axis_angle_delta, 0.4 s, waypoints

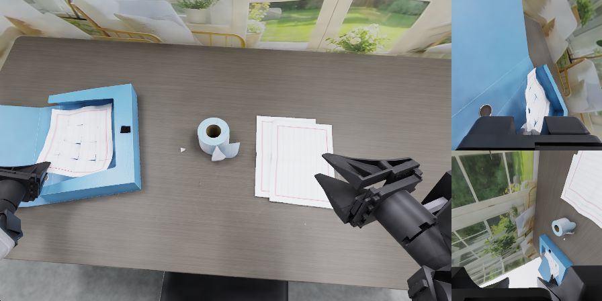R 334 -139 325, 82 47 -32, -37 1 -93, 43. L 388 477 74, 86 24 -45, 50 -34 80, 7. Camera 151 3 749, 43 4 -90, 9 -100 0

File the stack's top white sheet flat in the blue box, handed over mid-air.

right position: 0.0 0.0 0.0; rotation: 0.44 0.44 0.78 0.1; gripper: 4.4
left position: 0.5 -2.8 1.2; rotation: 0.85 -0.49 0.16 1.1; gripper: 0.0
